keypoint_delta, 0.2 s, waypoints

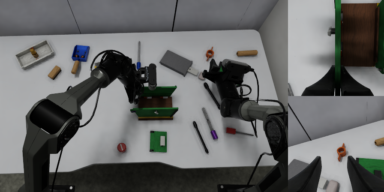R 268 736 447, 0 32 95, 96 25 -8, 40. L -26 792 364, 25 97 0, 1 0 -100, 6. Camera 853, -1 92 40, 100 1 0

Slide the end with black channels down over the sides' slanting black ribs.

R508512500532518500523507488 L500500500500500506501500494
